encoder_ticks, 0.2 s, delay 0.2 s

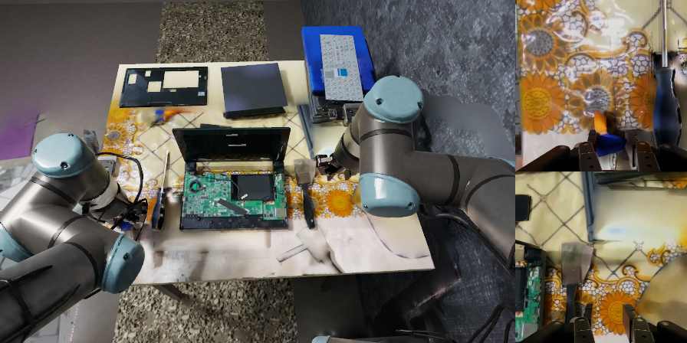R joints 81 -98 133 -132 -89 -188, 417 -227 110, 14 -1 -99, -2 -100 1, 37. L joints 63 -95 143 -138 -90 154, 353 273 27, 0 0 -100, -2 -100 0, 36. Camera 78 -6 753, 48 -5 -87, -6 -100 2
2969,934,3556,541,1036,-91,37,2765,969,3672,479,1027,3802,36

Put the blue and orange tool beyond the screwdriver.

2969,934,3556,541,1036,-91,37,2764,981,3676,463,1027,3800,0
